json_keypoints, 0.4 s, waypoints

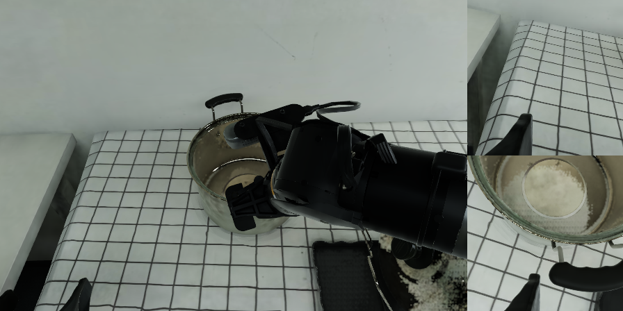R 287 -22 201, 53 1 -85, 24 -96 15, 99. L 177 294 143, 95 0 -30, 6 -98 17, 100. Camera 17 34 572, 68 3 -73, 0 -100 -4
{"right": {"points": [222.8, -22.7, 302.2, 272.3, 35.3, 191.9, 301.3, -79.2, 209.4]}, "left": {"points": [62.3, 293.1, 178.8, 180.1, 234.3, 152.7, 173.4, 352.8, 132.7]}}

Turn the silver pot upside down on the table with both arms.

{"right": {"points": [244.5, -16.8, 243.1, 292.5, 37.1, 130.1, 318.9, -78.0, 149.8]}, "left": {"points": [62.3, 293.1, 178.9, 180.2, 234.3, 152.9, 173.4, 352.8, 132.9]}}
